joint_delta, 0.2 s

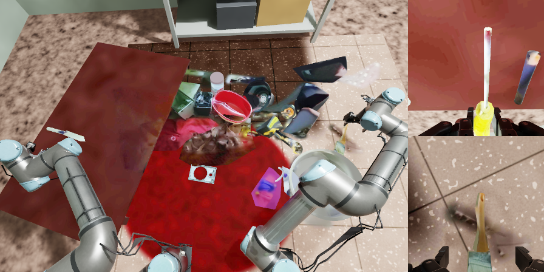R joints 47 -41 49 -98 -90 -197, 688 -697 134, 1 0 -100, -42 -91 0, 88. L joints 129 -74 78 -124 -71 -29, 423 877 381, 16 55 -82, -96 28 0, 27. Camera 146 -2 1266, 40 9 -91, 3 -100 -8

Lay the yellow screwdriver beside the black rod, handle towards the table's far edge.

R499506494502500498500 L505506492501497504473
